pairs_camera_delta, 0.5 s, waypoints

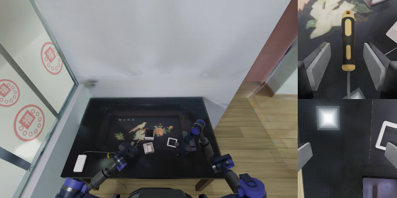R 233 412 1172, -24 66 72, 1 -74 68, 90. L -124 433 1357, 38 1 93, 86 36 -36, 39. Camera 1316, -3 -67 -74

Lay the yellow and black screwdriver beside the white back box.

R: grip=+1 | L: position x=-6 y=-30 z=-33 rotation rx=-3.2 ry=-1.6 rz=+1.6 grip=+11
